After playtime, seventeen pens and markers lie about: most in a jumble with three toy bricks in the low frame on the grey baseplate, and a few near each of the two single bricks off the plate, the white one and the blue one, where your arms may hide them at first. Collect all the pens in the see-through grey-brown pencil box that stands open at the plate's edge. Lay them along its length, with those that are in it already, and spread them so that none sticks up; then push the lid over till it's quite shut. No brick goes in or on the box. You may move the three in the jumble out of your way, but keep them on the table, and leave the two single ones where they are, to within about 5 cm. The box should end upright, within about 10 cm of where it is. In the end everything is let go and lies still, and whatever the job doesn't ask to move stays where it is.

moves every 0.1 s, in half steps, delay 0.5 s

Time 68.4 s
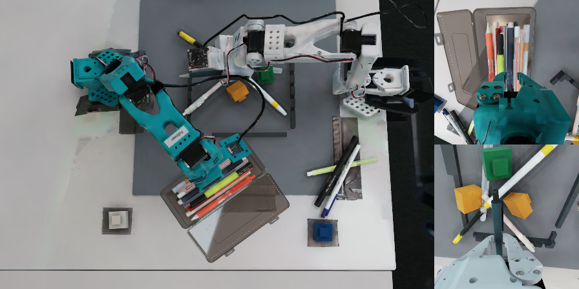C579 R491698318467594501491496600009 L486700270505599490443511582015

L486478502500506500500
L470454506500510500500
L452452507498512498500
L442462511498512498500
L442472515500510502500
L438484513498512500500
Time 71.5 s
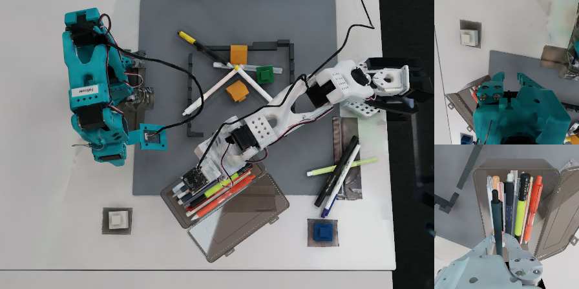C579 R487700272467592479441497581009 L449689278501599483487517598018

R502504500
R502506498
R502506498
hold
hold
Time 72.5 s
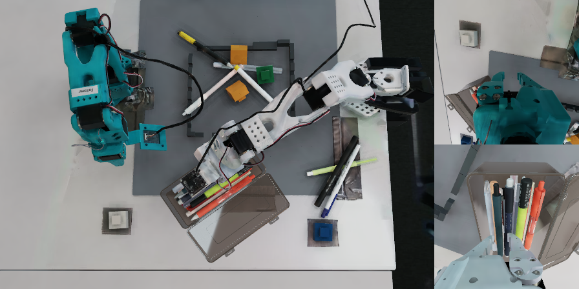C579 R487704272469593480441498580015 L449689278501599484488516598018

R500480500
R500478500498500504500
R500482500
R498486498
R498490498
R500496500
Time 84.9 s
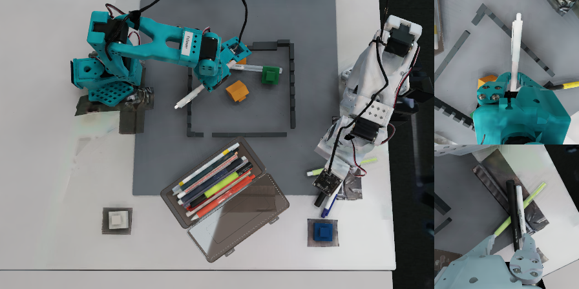C579 R542699278495599487419504558035 L487703315496600498433498574008

R506512504506496498500 L504496500
R504512504506494498500
R508514504506488498500
R506510504504492500500
R502506504
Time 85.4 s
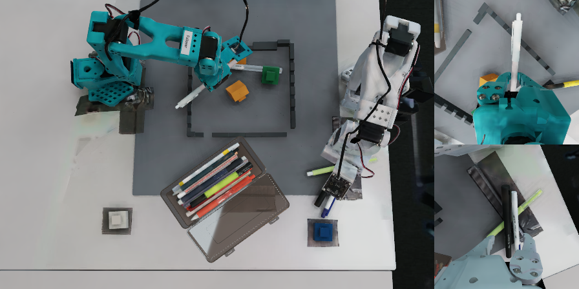C579 R545701277496599487415504553035 L487703315497600498433499574008

R502504502
R500504502
R500504502
hold
hold
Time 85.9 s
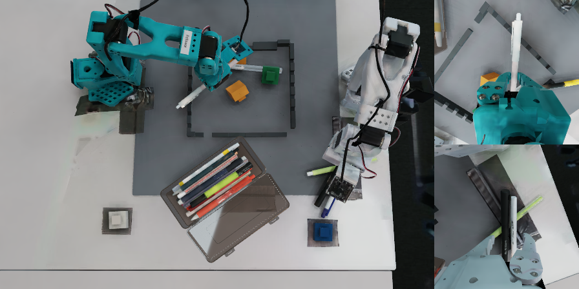C579 R546703278498599489413503548035 L488702315497600498433500574008

hold
R500516500 L502482476500502496492
R500532498 L503464452498504494492
R500524502 L503474462498504494492
R500516502 L503488458498502494492
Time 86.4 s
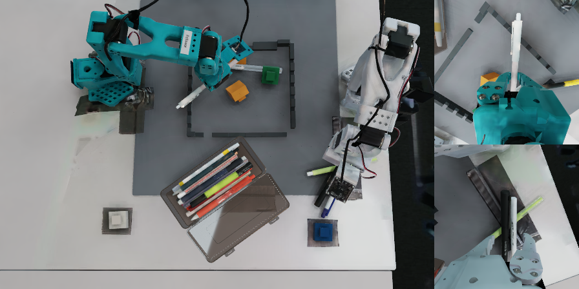C579 R546704278498599490412503548035 L488702315497600498433500574008

R500518500 L503492440496502494492
R500518500 L501496440496506496492
R500508500502500500465 L501502440496504498492
R500502502502500500465 L505504432494504494492
R500500502500500500478 L505504426492506494492
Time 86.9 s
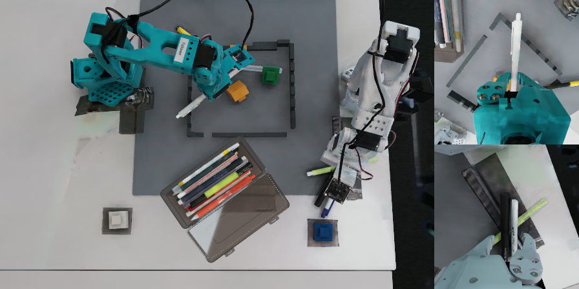C579 R546709277498599489412503548035 L489697307503600496434505575008

R500500502500500500481 L501506456
R500500502500500500481 L501506456496502498492
R500500502500500500481 L503506438492502496492
L501506428492506496492
R502492502 L501514430492504498492
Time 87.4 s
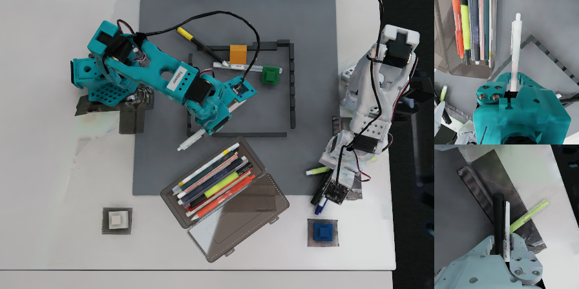C579 R546711277498599490412503548019 L490695292509599491437512576008

R500480500 L501522430492504496492
R500476498 L501526434492504498492
R498462492 L501540462
R496454490 L496550488502500504492
R498460488494500502490 L492546502508498508492
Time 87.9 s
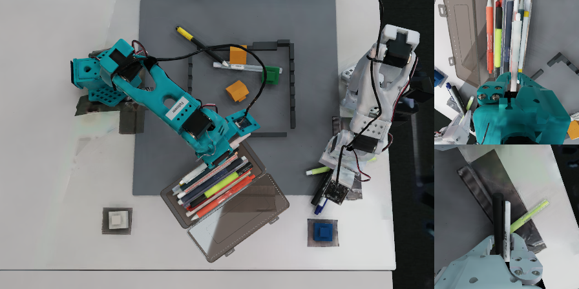C579 R546711277498600490412503548020 L492695275515597483440523577008

R498478492 L494528502506500506514
R498490492494500502490 L494516502504500504507
R498494494 L496512502
R498494494 L494512502
R498492494 L494512502
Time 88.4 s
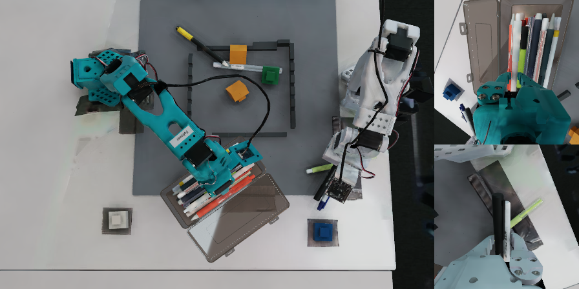C579 R547704279499600494412502548020 L493702265517596478442528576008

R498494494 L494512502
R500496494 L498506500
R500496496 L498506500
L498490500
L498480500
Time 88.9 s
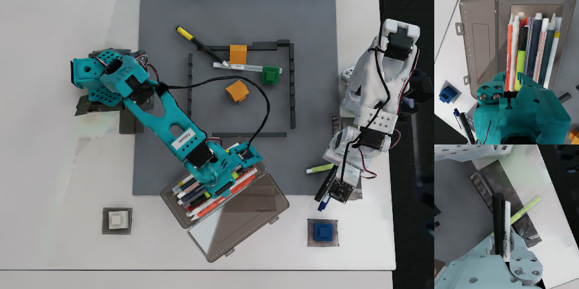C579 R546703278499600493412502548020 L493703265516596478442527577015

L500476500
L504476498496500496500
L502480498
L502478498
L502474498
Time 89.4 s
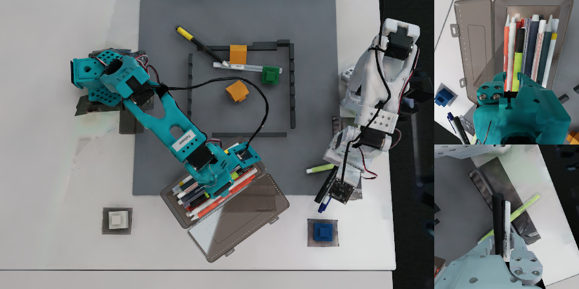C579 R546702278498600492412502548020 L492704266514597481441524577015

L502476498
L502482498
L502490498
L502496498
L502496498
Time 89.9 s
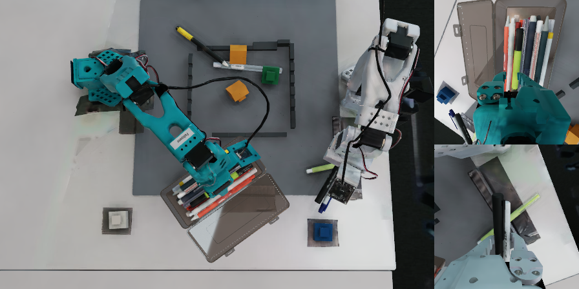C579 R546702278498600492412502548020 L492701266514597481441524577015

L502492498
L502494500
hold
hold
hold
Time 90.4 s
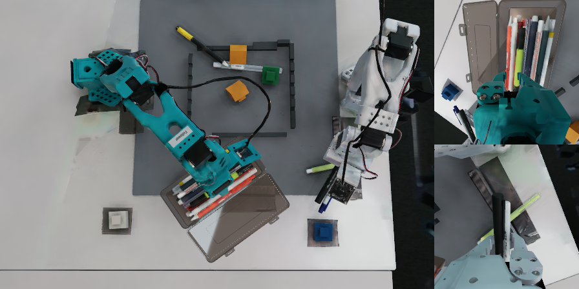C579 R546702278498600492412502548020 L492698266515597479441526577015

R484476500500502502490 L498492530502510496500
R468452499500506502490 L495484558506518494500
R474464498498506502490 L497484544504512494500
R470476498498506502490 L495494546504510496500
R458474497500508502490 L491500564508516496500
R452470497498512504490 L491498574508518494500
R468484499500508502490 L493498550506512496500
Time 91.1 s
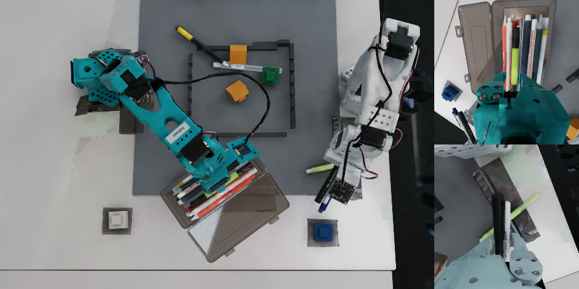C579 R545699278498600492412502548020 L491697269515597480446524580015

R460492499500508502490 L493498550506512496500
R444496499500510502490 L489500564510518496500
R436498497498514504490 L487500572510518496500
R460500499500508502490 L491500548506512498500
R456502499500510502490 L491500550508512500500
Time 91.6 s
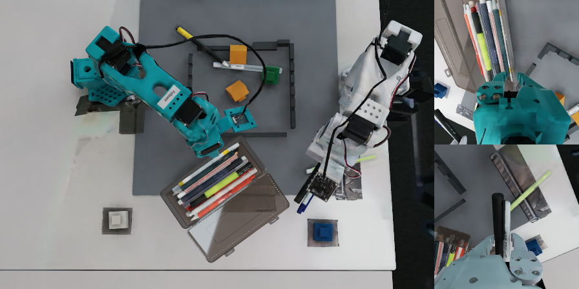C579 R535689276493599487416501554020 L489696284516598485459521589015

R436504495498512504490 L485502564512520502500
R428506497498514506490 L483502570512518502500
R428506497496514506490 L485500566510518502505
R426506499498514506490 L487500564510518502505
R432506501498514504490 L487502558508516502500
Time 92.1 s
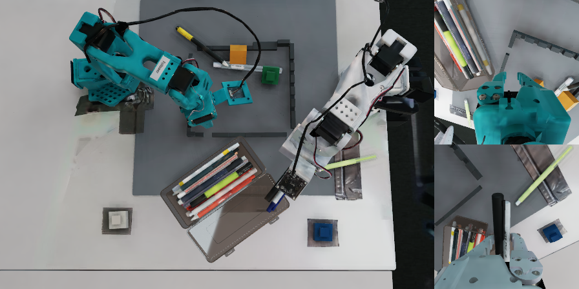C579 R524688276489598486420499561020 L486696297516598489473515595015

R434512499494512510490 L487502556508516502500
R430518497490512518490 L487502558508518504500
R440516497490510516490 L487502550506514504500
R458538501496510504490 L487506546506516504500
R468562501498512498490 L487510548506524506500
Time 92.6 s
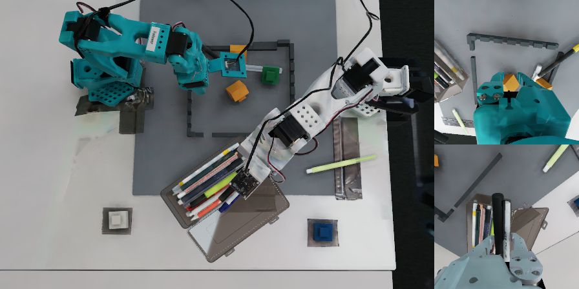C579 R504687274480596484430497571020 L483696315513599496494505600019

R476566504500512494490 L487510546504520508500
R490560508504508488490 L489516544502524508500
R498558506508506486490 L491522544502532508500
R498538504504504490514 L491524538500534508500
R496514504502504498506 L492524530500534508500
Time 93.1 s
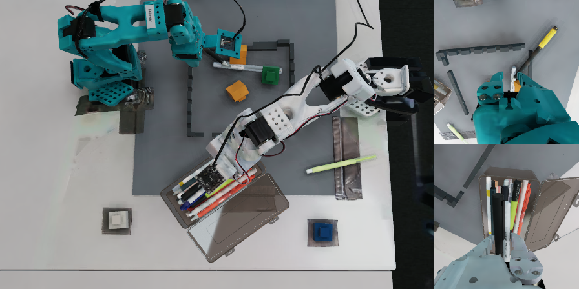C579 R491694273468592479436496577020 L480696328511599501514498599019

R496504502 L494522522498532508500
R498504502 L496522518498532506500
R498492504498502502500 L496516512498524504500
R498484504 L498508506498512504500
R500484504500502500500 L498506504498508502500
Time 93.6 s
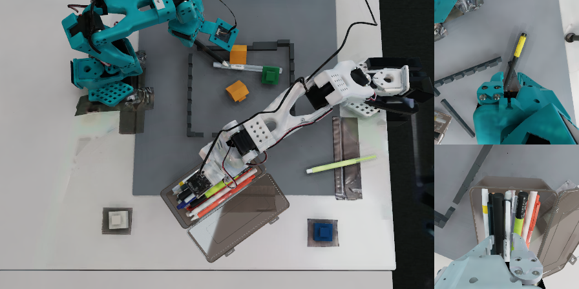C579 R490704273475595484438497578024 L478701337504600500540498592019

R500484502498502502500 L500504504500508502500
R498484504 L500504506500506500500
R500486504498502502500 L500504506500506500500
R500486502 L500504504500506500500
R498484502498502504500 L500504504500506502500
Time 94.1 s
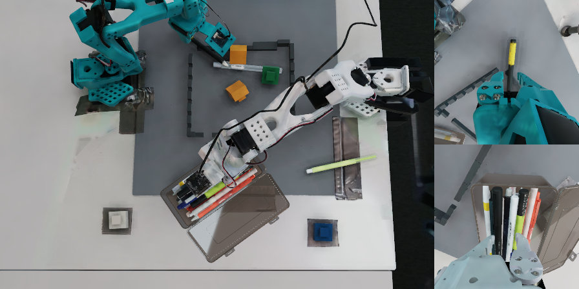C579 R490703273474595483438497579026 L476705339499600498559502581019

R500494504 L500502504
hold
R502504502
R500504504
R500504504
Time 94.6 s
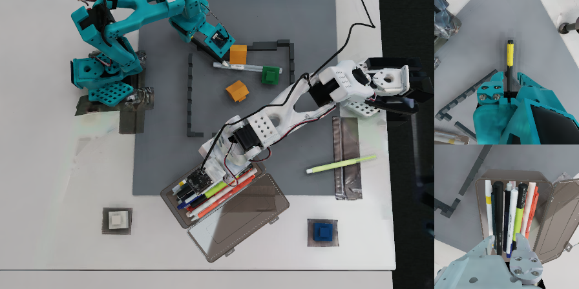C579 R490698273471594481438497579026 L476705340498600498563503577019

hold
hold
hold
R526492500498502498500 L502518494500504500500
R554486499496504496500 L504534490500508500500
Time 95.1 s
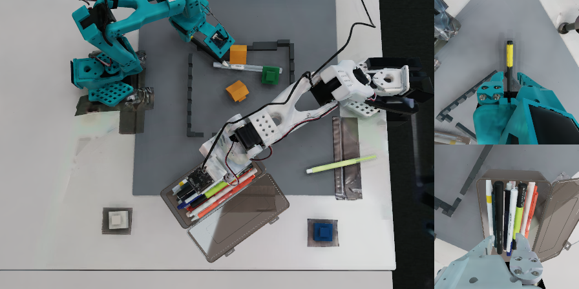C579 R490698274471594481439497579026 L476705340498600498564503577019

R566488501496502496500 L498532490498506504500
R572494501496502494500 L494524492498504506500
R574496505496504492500 L496520494
R542498501 L494514494
R542500501498500496500 L494506494498502504480
R562500505498504492500 L494504494498502504480
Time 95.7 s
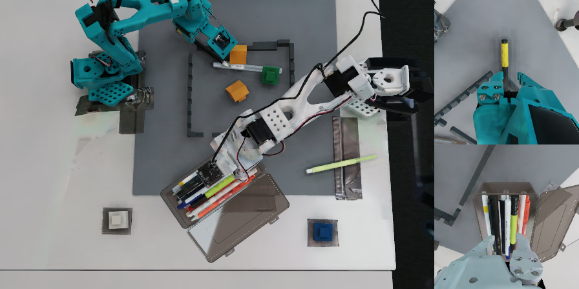C579 R498697275473594481442500582026 L478709340501600499565500576019

R572498503496504492500 L496502496498502502490
R544500501 L496502496498502502490
R544500503500500494500 L496502496498502502490
R564502509500504488500 L496502496
R574502509500504488500 L496502496
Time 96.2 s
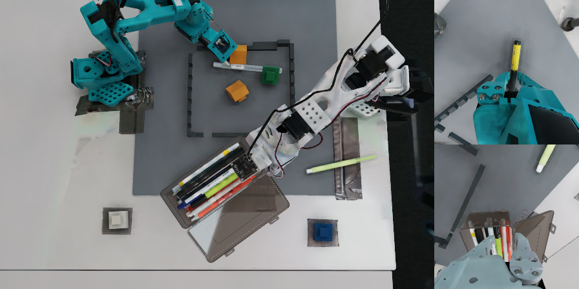C579 R513696277478595480447506585026 L478712340500600499565501576010

R544500505500500494500 L498502496
R544502505500500494500 L498488496
R564504507500506488500 L498476498
R558502507502502490500 L502476502
R552508507502502490500 L506462506502498494490
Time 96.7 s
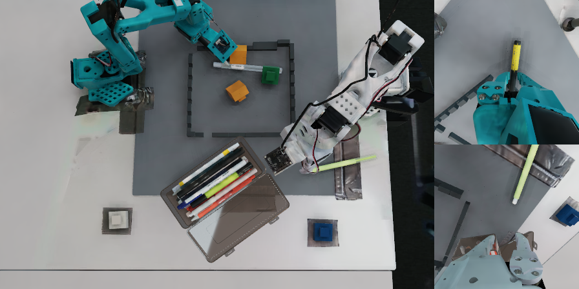C579 R528696278484596478453512587026 L478712340500600499565501576010

R556516507504508488500 L510448506504500494491
R538512507504502492500 L512462508504500492490
R528514502502502494500 L510482506504498492490
R530520500504508492500 L506492504502500494491
R524514500502502496500 L506492506502500494491
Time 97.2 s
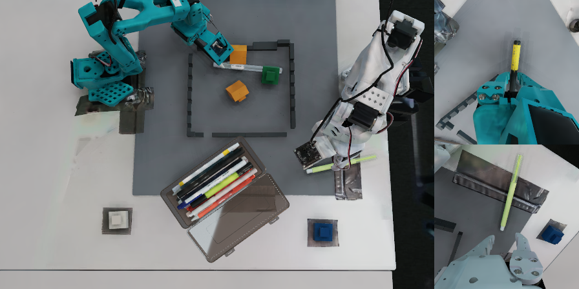C579 R541697279491597478459516590026 L476708338494600496566507575010

R518514504504502496500 L506492506
R516518504508506496500 L506494504
R514516504508504496500 L504496504
R512516504508504496500 L504496504
R512516504508506496500
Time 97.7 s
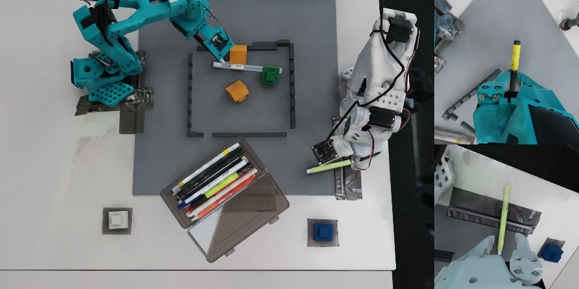C579 R549701280497598481466516593026 L476704339496600496566506575010

R512514506508504498500
R510514504508504498500
R510516504508508498500
R506510504506504498500
R504506504
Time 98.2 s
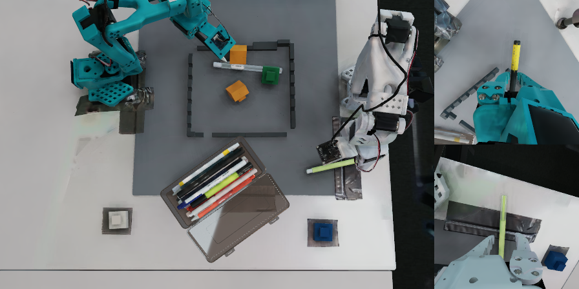C579 R552704280499599484474515595026 L477704339498600498566503575010

R502502502
R502502502
R502504504
R502504504
hold
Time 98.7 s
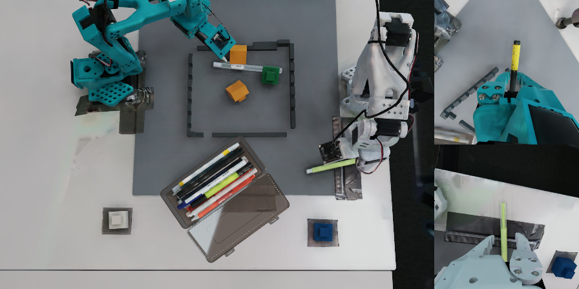C579 R553706281499599487479513597026 L477704339498600498566503575010

hold
hold
R498516498 L502482484502484498491
R496530494 L505464468502466496491
R496530498 L509466450502464494491
R498526500 L511476436500468494491
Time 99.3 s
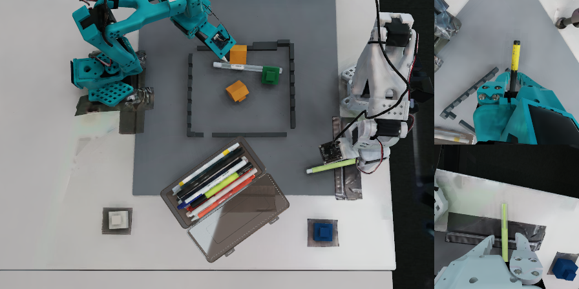C579 R553707281500599488479512597026 L477704339498600498566503575010

R498516502 L507488456500484496491
R498506502502498500474 L505494456498482496491
R498500500500498500474 L507498438496468494491
R498500500500500500487 L509500432496468494491
R498500500500500500491 L507502432494468496491
R498484498500500500491 L507504432492468496491
